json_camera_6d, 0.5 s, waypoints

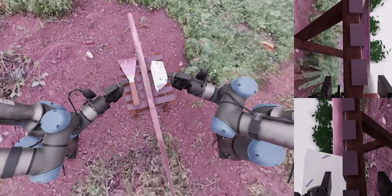R 100 -103 591, -92 -38 12, 1 27 96, 53. L -107 -62 580, 73 -66 19, 0 -27 -96, 54. Camera 750, 0 -27 -96
{"right": {"position": [0.100, -0.103, 0.591], "rotation": [0.397, -0.884, 0.248, 0.009, 0.274, 0.962], "gripper": 0.053}, "left": {"position": [-0.107, -0.062, 0.580], "rotation": [-0.683, -0.704, 0.196, 0.002, -0.270, -0.963], "gripper": 0.054}}

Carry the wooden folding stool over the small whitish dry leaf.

{"right": {"position": [0.096, -0.105, 0.591], "rotation": [0.396, -0.884, 0.248, 0.008, 0.273, 0.962], "gripper": 0.053}, "left": {"position": [-0.102, -0.060, 0.579], "rotation": [-0.685, -0.702, 0.197, 0.000, -0.271, -0.963], "gripper": 0.053}}
